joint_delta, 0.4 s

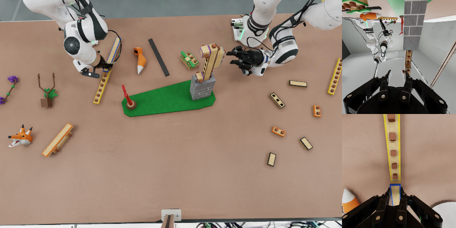R joints 19 -6 16 -167 29 147 22, 201 -349 38, -30 7 -95, -23 -97 0, 31. L joints 41 28 -22 -162 -80 80 8, 288 311 224, 22 -90 37, 97 24 2, 47. Camera 867 30 1046, -34 -1 -94, 2 100 -2

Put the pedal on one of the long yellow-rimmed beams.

R501529501493508537489469 L500500500500500500500499
